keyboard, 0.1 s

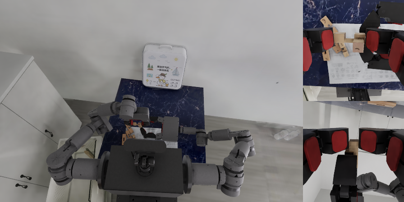R -77 1210 539, -98 13 14, -12 16 -98, 2. L -88 1173 543, 5 99 15, 99 -3 -11, 43. Camera 1333, 1 84 54, 100 -1 0

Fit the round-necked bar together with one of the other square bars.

R> w1 x2 L> a3 r3 x2
